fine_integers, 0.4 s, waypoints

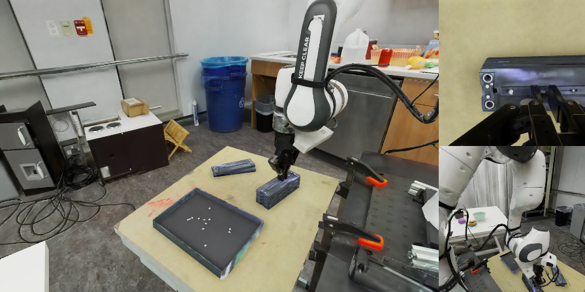R 389 -117 -46, 0 0 -100, 25 97 0, 15. Camera 180 489 398, 54 -70 -47, -81 -59 -4
38880,-11687,-4585,4033,31152,34,1547

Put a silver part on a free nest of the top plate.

40521,-7610,-457,4745,31049,61,1601
